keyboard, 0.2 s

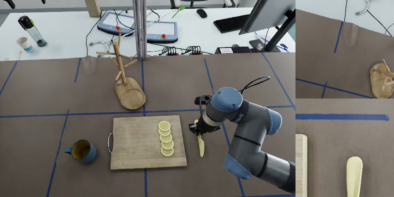R 239 718 242, 0 100 0, 100 0 5, 16. L -375 285 513, 0 100 -1, 96 0 30, 88. Camera 759, 0 86 51, 100 0 0

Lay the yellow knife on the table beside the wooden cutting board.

R> a1 f10 x16 L> x1
